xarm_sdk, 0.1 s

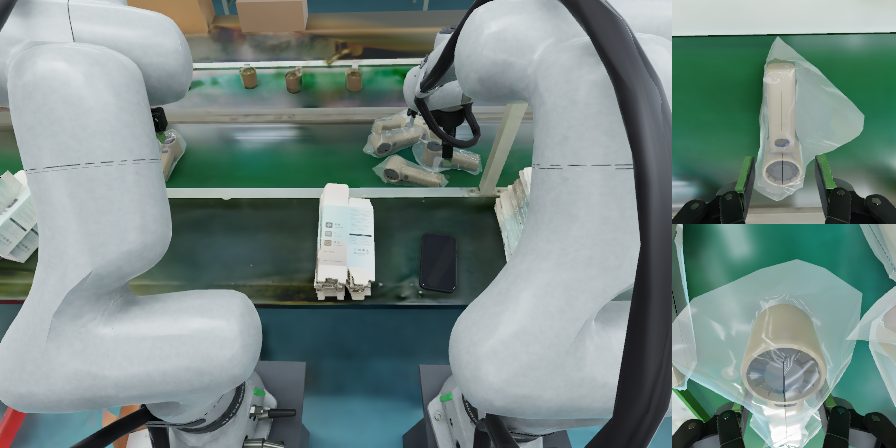R 655 -275 13, -10 -16 -98, 97 -22 -6, 54. L 645 558 92, 8 1 -100, -2 100 0, 51. Camera -110 5 717, 59 4 -80, 3 -100 -3
right.set_servo_cartesian([654.9, -274.5, 13.3, -176.4, 10.3, 77.9])
right.set_gripper_position(532)
left.set_servo_cartesian([644.7, 558.3, 91.7, 179.7, 4.5, -179.1])
left.set_gripper_position(511)

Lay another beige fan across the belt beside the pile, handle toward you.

right.set_servo_cartesian([657.6, -279.3, 10.8, -176.8, 10.8, 78.0])
right.set_gripper_position(523)
left.set_servo_cartesian([644.6, 558.1, 91.6, 179.8, 4.5, -179.1])
left.set_gripper_position(505)
